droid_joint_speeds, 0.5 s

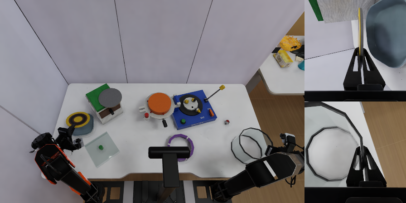R joints -74 87 -50 25 36 -46, 177 -564 98, 63 -20 -75, -31 -95 0, 6. L joints 46 93 -17 -46 -58 117, 299 441 89, 91 -22 -35, -34 8 -94, 5. Camera -81 49 943, 53 -2 -85, -1 -100 2

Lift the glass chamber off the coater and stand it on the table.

[0.00, -0.02, 0.02, -0.03, 0.00, 0.01, 0.74, 0.00, 0.05, 0.04, -0.09, -0.01, 0.00, 1.00]
